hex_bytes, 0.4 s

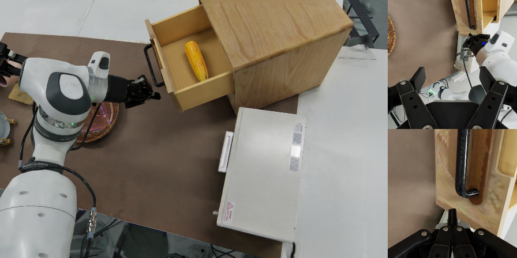R -234 652 371, 62 76 19, 71 -65 27, 0. L -556 498 405, 76 64 -10, 64 -77 -8, 84. Camera 925, -16 92 36, 98 18 0

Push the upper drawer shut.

7F57AC87D7C28087F9FEF8008008007FC7FB8050A3
